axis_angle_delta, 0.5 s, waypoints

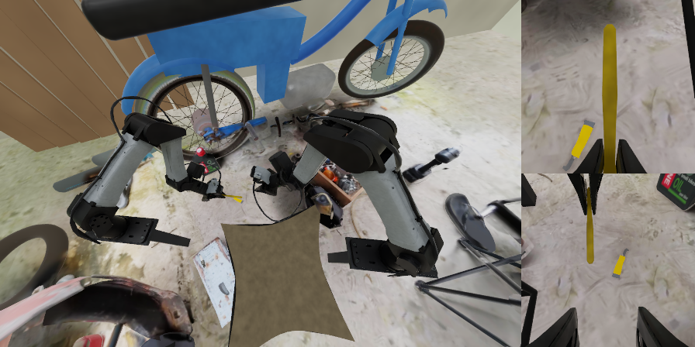R 242 -5 309, 3 74 -67, 100 -5 -2, 39. L 223 178 206, -1 -73 -69, -100 2 -1, 10. Camera -43 -76 937, 49 9 -87, 10 -99 -5

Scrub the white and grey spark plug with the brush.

right position: -0.8 3.9 -6.8; rotation: 0.24 -0.05 0.97 4.6; gripper: 3.8
left position: 0.4 -0.4 0.1; rotation: 0.33 0.38 0.86 4.0; gripper: 0.0
